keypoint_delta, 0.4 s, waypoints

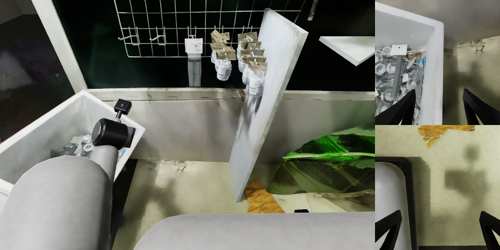R 364 732 128, 9 99 14, 100 -9 2, 89. L -240 493 436, -6 79 62, 96 22 -18, 55. Base. Camera 1012, -2 72 70, 100 2 0

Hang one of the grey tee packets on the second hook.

R500500500500500500500500500 L500500500505501499496499501 B517511500
